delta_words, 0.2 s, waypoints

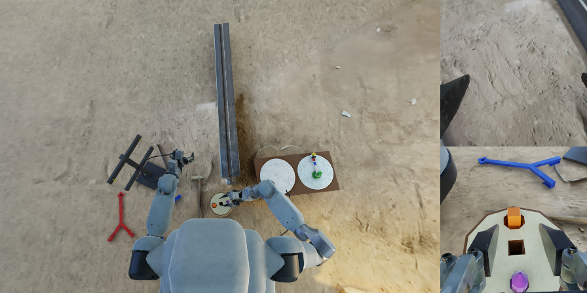R -5 1342 166, -81 57 -16, -19 0 98, 42. L -226 1278 466, 15 57 81, 99 -2 -17, 101. Camera 1516, -1 93 36, 100 1 0

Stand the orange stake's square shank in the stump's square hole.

R left 5 down 6 near 2 ccw 1 tipleft 1 close 1
